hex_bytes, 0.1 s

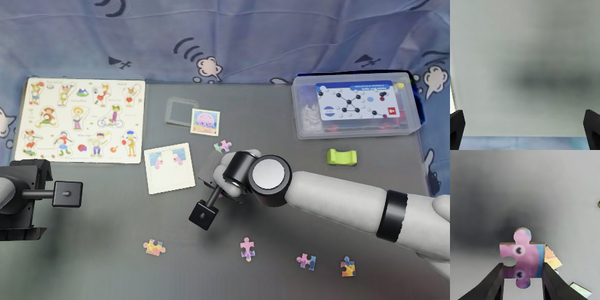R 11 690 128, -1 100 1, -86 -1 51, 27. L -337 606 74, 0 100 0, 3 0 -100, 89. Camera 743, 1 96 29, 100 -1 0

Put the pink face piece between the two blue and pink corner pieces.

80B8417FD7F5803837C0D80080080080080080001E
